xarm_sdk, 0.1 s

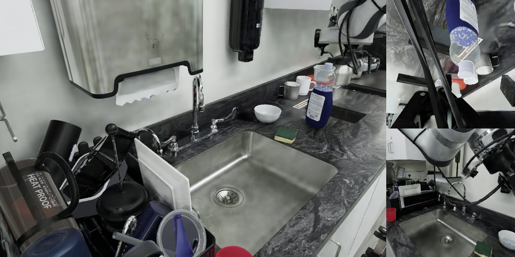R 546 -458 471, 26 -55 -79, 90 44 -1, 66. Camera 167 522 668, 67 -57 -47, -66 -75 -2
arm.set_servo_cartesian([546.2, -458.5, 470.8, -179.4, 37.5, 116.3])
arm.set_gripper_position(633)

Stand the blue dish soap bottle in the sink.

arm.set_servo_cartesian([560.1, -485.3, 455.9, -179.3, 39.6, 111.9])
arm.set_gripper_position(638)
